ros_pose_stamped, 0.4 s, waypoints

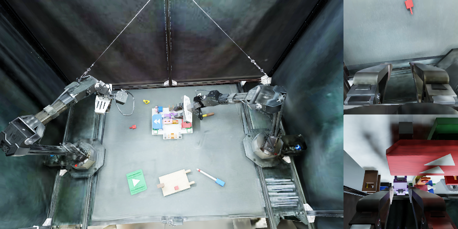R 208 -2 47, 0 75 -66, -100 0 0, 24. L 203 315 172, -1 0 -100, -99 14 1, 27. Camera -269 8 1036, 44 -1 -90, -5 -100 -2
right_pose: {position: {x: 0.2077, y: -0.0017, z: 0.0474}, orientation: {x: -0.644, y: 0.645, z: 0.290, w: 0.291}}
right_gripper: {position: 0.0235}
left_pose: {position: {x: 0.2032, y: 0.3148, z: 0.1722}, orientation: {x: 0.655, y: -0.756, z: -0.004, w: 0.003}}
left_gripper: {position: 0.0273}

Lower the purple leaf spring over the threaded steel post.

right_pose: {position: {x: 0.2073, y: -0.0038, z: 0.0397}, orientation: {x: -0.643, y: 0.649, z: 0.290, w: 0.287}}
right_gripper: {position: 0.0000}
left_pose: {position: {x: 0.2031, y: 0.3148, z: 0.1724}, orientation: {x: 0.655, y: -0.756, z: -0.003, w: 0.003}}
left_gripper: {position: 0.0283}
